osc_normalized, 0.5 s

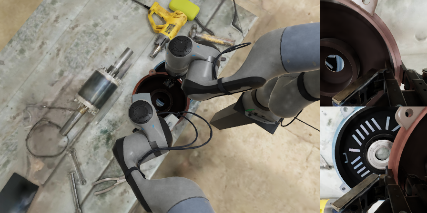R 382 -156 143, -2 0 -100, 4 100 0, 16. L 374 74 150, 1 1 -100, 6 100 1, 16. Camera 279 108 1130, 9 -13 -99, -82 -57 0

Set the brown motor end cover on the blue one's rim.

[-0.071, -0.385, 0.000, 0.010, 0.001, -0.167, 1.00, 0.077, -0.409, 0.000, -0.003, 0.005, -0.168, 1.00]
